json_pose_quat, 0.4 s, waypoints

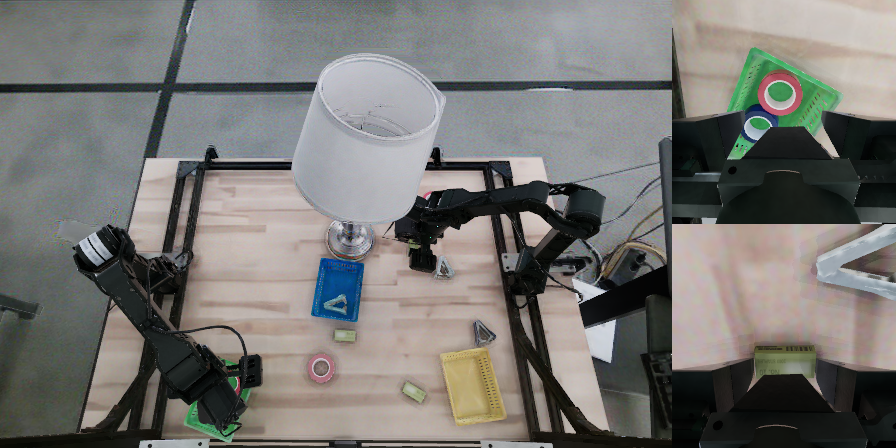R 107 -192 17, 1 18 -98, -99 13 2, 51. L -241 265 97, -2 0 -100, 15 -99 -1, 78. Camera -311 9 1052, 42 1 -91, 1 -100 -1
{"right": {"position": [0.107, -0.192, 0.017], "rotation": [0.062, -0.656, 0.749, 0.066], "gripper": 0.051}, "left": {"position": [-0.241, 0.265, 0.097], "rotation": [0.002, -0.997, -0.076, 0.012], "gripper": 0.078}}

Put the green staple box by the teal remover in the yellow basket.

{"right": {"position": [0.097, -0.196, 0.044], "rotation": [0.058, -0.656, 0.750, 0.066], "gripper": 0.010}, "left": {"position": [-0.241, 0.264, 0.097], "gripper": 0.079}}
